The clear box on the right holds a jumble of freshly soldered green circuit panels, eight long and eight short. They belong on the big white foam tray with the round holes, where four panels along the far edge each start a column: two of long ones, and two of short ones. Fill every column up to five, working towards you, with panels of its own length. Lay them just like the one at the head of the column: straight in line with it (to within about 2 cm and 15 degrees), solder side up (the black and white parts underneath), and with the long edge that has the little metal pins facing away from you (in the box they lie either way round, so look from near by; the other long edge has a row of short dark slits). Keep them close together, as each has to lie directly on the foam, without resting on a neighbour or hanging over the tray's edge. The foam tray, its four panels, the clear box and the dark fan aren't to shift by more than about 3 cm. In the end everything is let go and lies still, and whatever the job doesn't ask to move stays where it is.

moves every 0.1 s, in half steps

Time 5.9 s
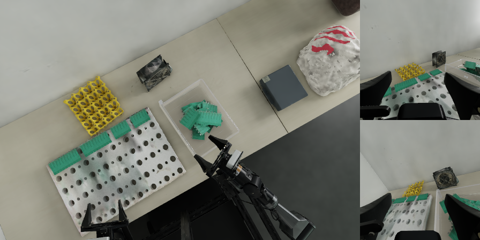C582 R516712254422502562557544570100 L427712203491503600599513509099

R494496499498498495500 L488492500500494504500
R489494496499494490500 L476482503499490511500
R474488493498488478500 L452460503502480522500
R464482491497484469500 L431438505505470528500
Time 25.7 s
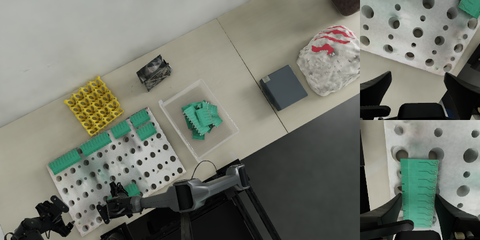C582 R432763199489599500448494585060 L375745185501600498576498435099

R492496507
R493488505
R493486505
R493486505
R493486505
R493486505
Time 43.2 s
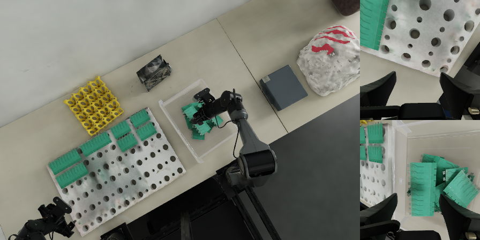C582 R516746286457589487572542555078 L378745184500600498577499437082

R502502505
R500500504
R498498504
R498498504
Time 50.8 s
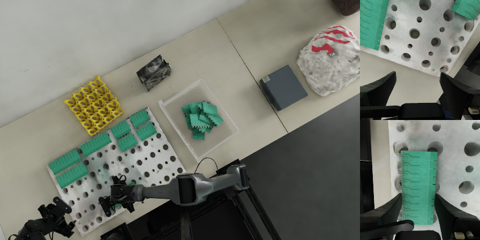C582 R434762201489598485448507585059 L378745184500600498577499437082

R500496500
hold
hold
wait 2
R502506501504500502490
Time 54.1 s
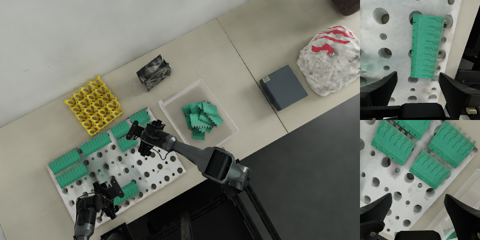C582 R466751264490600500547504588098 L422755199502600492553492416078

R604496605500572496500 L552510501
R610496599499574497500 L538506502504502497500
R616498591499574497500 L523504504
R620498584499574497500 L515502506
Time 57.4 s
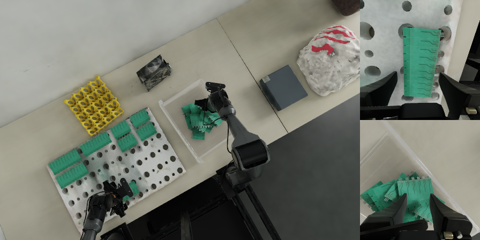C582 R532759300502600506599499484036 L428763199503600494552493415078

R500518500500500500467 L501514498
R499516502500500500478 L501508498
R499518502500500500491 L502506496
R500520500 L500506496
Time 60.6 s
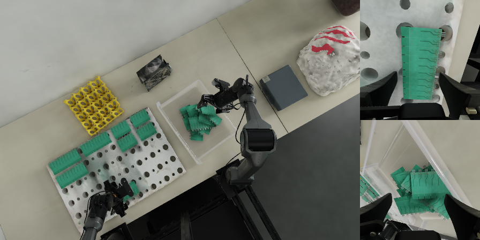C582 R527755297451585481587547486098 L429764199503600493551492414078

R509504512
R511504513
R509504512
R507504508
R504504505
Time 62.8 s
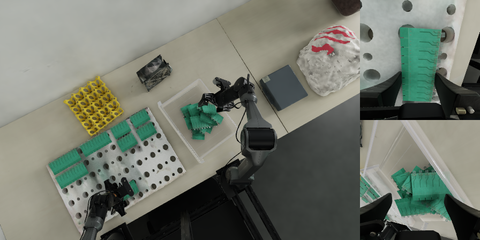C582 R528755299451585482587548487098 L429765200503600494551493414060

R500470500510500503500 L496476498
R499446502522490505500 L486458504500492500490
R496426500535480508500 L476442514504482502490
R491434495542452507500 L464450524505450503490
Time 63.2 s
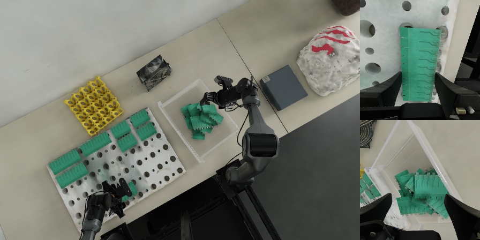C582 R530750301451587492587549500098 L428760199504600491556490417060

R488454489545430502500 L458466527504424505490
R486472488544414499493 L454478530505406507490
R485478490546406496493 L451482530505402507490
R483478493544402495489 L450486529505400507490
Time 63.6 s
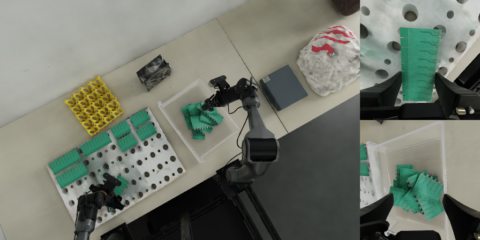C582 R530748301457590493577541550090 L422757203505600494589493454060

R484480496544402495492 L449490527503400506490
R484482496540402494489 L450492525503398506490
R486486497538400493492 L448492524503398506490
R485490499532406495500 L446492523505398507490
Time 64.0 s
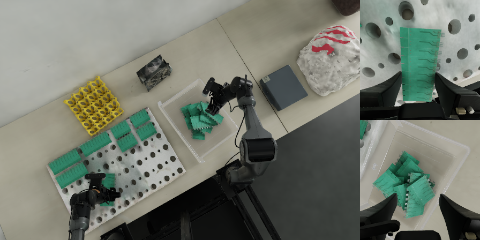C582 R530748302465593493544524586078 L416756205505600495600495502060

R485496499528412495500 L444494524505400507490
R484506496518426496500 L444494524505400507490
R484512496511436497500 L442494523507400508490
R485514494504456497500 L440494522508400507490
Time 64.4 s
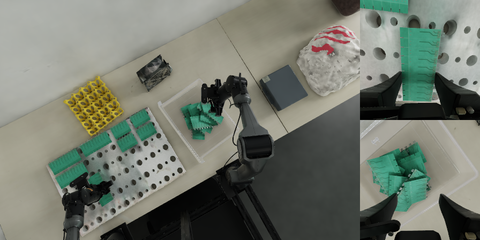C582 R530750303473596491500509600078 L409757206505600496579499561060

R486516492496472498500 L438494521508398507490
R487506491496486500500 L439494519508398507490
R487498491496494503500 L438494518510398508490
R485490490 L437494515510400508490
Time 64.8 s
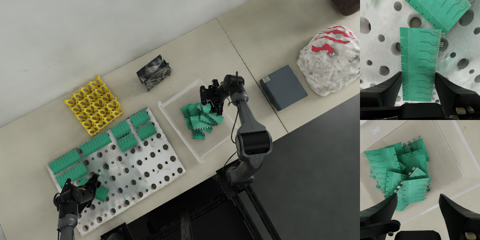C582 R530753303475596489492510599078 L401757207504600498534500594060

R484488491 L433494513510400508490
R485488490 L432494511508400507490
R485488490 L431496510508400507490
R487490491 L436498508510408508490
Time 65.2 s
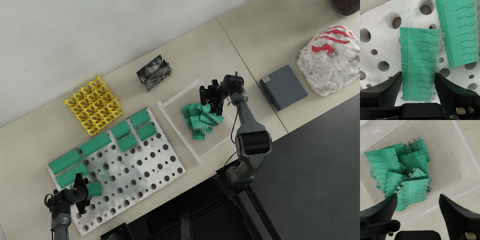C582 R530753303475596488491510599078 L393758207503600500479500598060

R489490491 L439498507510418508490
R491490495 L445510509508444507490
R496492498 L449524511508466507490
R498494499 L461522513508484507490
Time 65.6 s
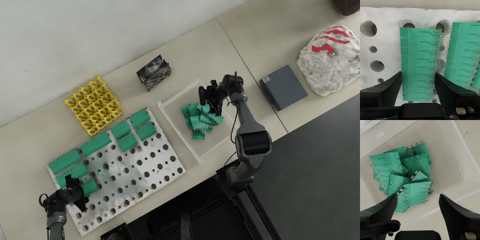C582 R528752302474596487490511599078 L387761207501600502451499587060

L470514513507492508490
L478504511505496507490
L483500506504496505490
L484498505504498505490
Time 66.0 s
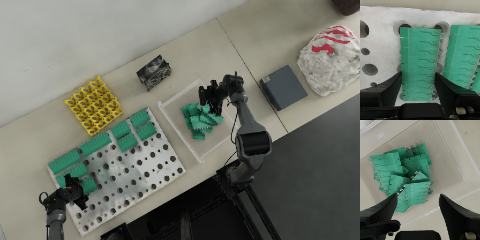C582 R528752302474596487490511599078 L386763208501600503449498586060

L484496505504498505490
L484494505504498505490
L484494505504498505490
L486496504
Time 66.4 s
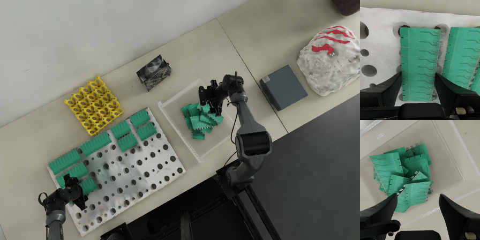C582 R528752302474596487490511599078 L385763208500600503448497586060

L490496506
L494496503
L496496503
L496496503
L497496501
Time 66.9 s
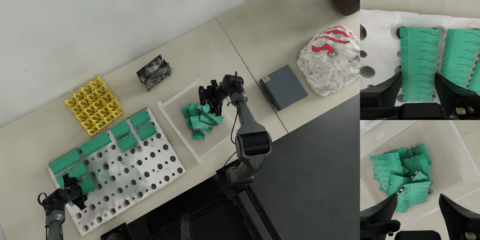C582 R528752302474596487490511599078 L384763208499600504448496585060

L499498502
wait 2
L499502502496500500490
L495506504491500500490
L498508504494500499490
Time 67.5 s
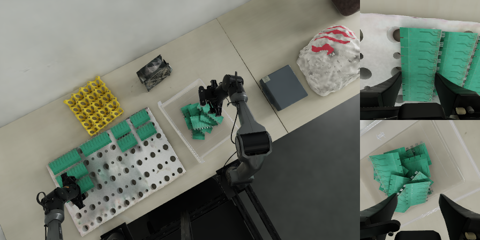C582 R528752302474596487490511599078 L382762209497600504448495585059

L504512497495500497490
L508510493495500497490
L507508495495500497490
L507508495
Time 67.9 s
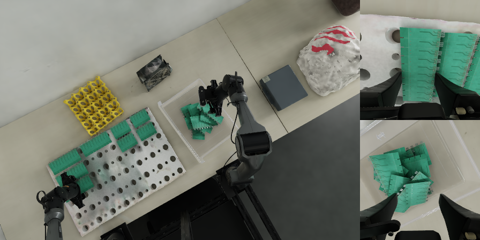C582 R528752302474596487490511599078 L382763209497600503448496585059

L509508496
L507506495496500498514
L505504496496500498507
L504502497
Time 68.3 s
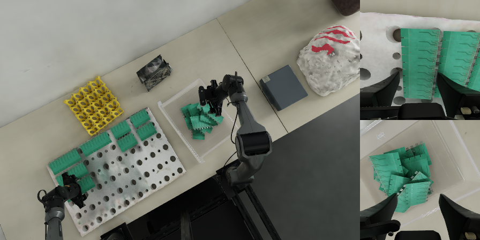C582 R528752302474596487490511599078 L383764209498600502448497585067

L502502496
hold
hold
hold
R493512501495500504500 L500484500
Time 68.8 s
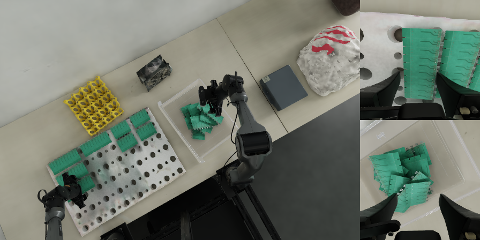C582 R528752302473596487491511599078 L383764209499600501448498585066

R487522502491498509500 L498468499
R477538496484498509500 L496456491500516500500
R472548494479498509500 L493448484502532501500
R474546490481498506500 L487456477499560502500
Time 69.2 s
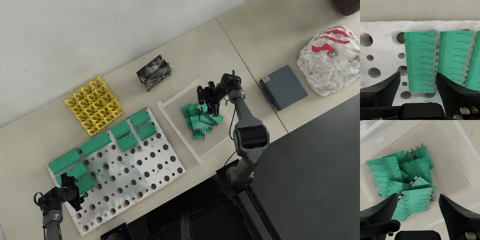C582 R525758301469593479491519598078 L383758207499600500458500591066

R477538487485498503500 L485466473499580502500
R482526490491498500500 L486472472499592502505
R489516494494498499500 L486474472499598502505
R495510497 L489476471499598502509
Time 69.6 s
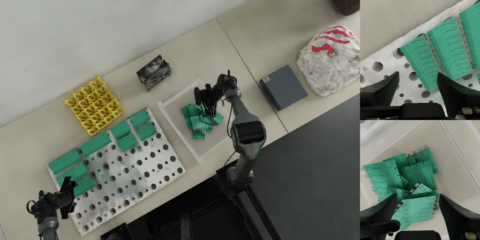C582 R523761299469592475490523597078 L380754203499600499507501600072

R497508501 L491480470500598500506
R497508501 L492480468498598499508
R497508501 L495482468498600499506
R499506502 L497484469498598499500
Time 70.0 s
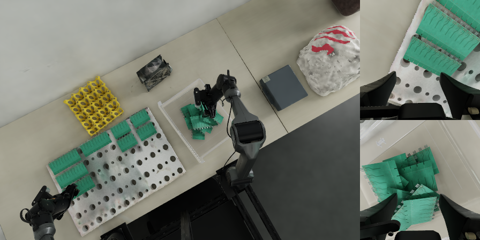C582 R523762299469592474490524597078 L378751198500600498559502580082

R499504502 L499484470500598500500
L499484470500598500500
L499484468500598500500
L501484469499598497500
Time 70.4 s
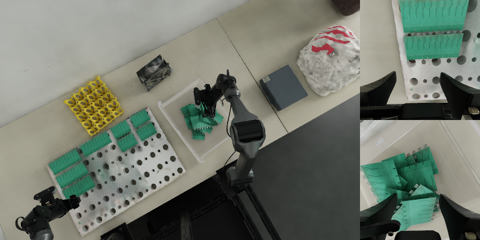C582 R522762299469592474490524596078 L377749193499600498593502537082

L501486469499598497500
L503486470499598497500
L503486470501598498500
L505486471501592498500
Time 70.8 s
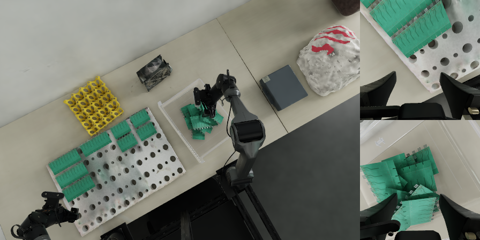C582 R522762299469592474490524596078 L377747189500600497599500489082

L506488472501586498500
L506490476502572496500
L506492481502560496500
L508494486503542499500
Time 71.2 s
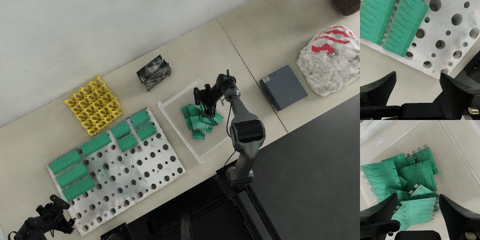C582 R522762299469592474490524596078 L377745184500600497583498444082

L507494492503530499500
L507496495503516499500
L506498497503508499500
L507498499
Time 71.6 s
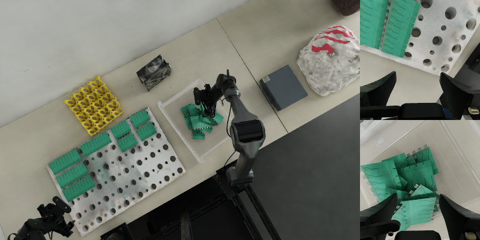C582 R522762299469592474490524596078 L377745184500600497577499436082

L507498499
L507498499
L507498499
L504500500
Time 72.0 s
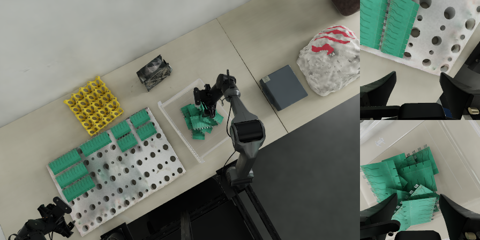C582 R522762299469592474490524596078 L377745183499600498577499436082

hold
hold
hold
hold
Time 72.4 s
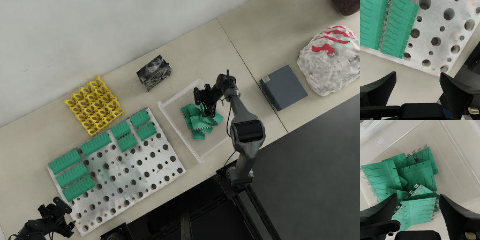C582 R522762299469592474490524596078 L378745183500600498577499436082

hold
R500500500500500500473
R500500500500500500473
R500500500500500500486
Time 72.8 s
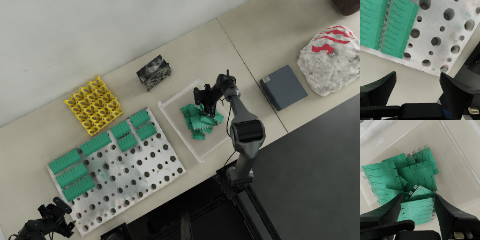C582 R522762299469591474490524596058 L378745183500600498577499436082

R500500500500500500493
R500500500500500500493
R500500500500500500493
R500494500502500501460
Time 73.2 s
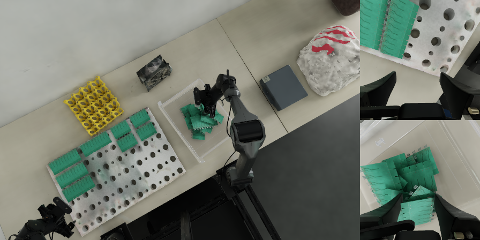C582 R522762299469591474490524596058 L378745183500600498577499436082

R498490499
R495476497507500504490
R493462496511502506490
R491460495511502506490
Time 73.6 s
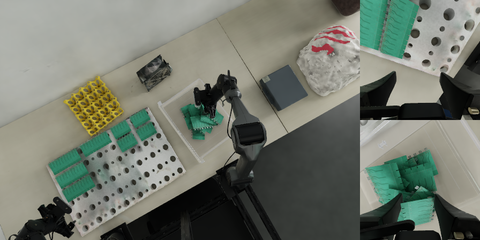C582 R522759299468592476490521597058 L378745183500600498577499436082

R491466495509500505490
R494480494505500503490
R496488495
R498492495
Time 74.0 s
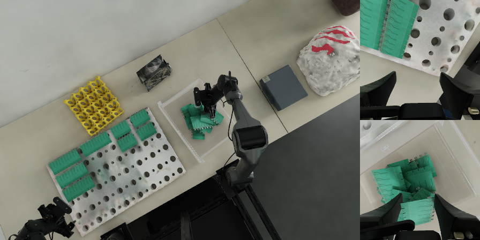C582 R521756299467592479490519598058 L378745183500600498577499436082

R497494496
R497494496
R497494496
R497496496
hold
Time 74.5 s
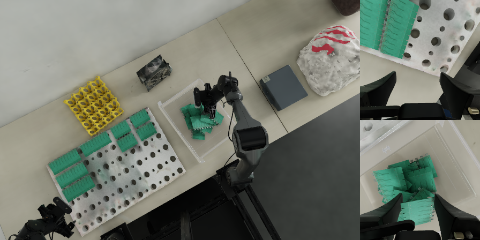C582 R521755298467592479490519598058 L378745183500600498577499436082

hold
hold
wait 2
R499490502505500503490
R499478502509500505490
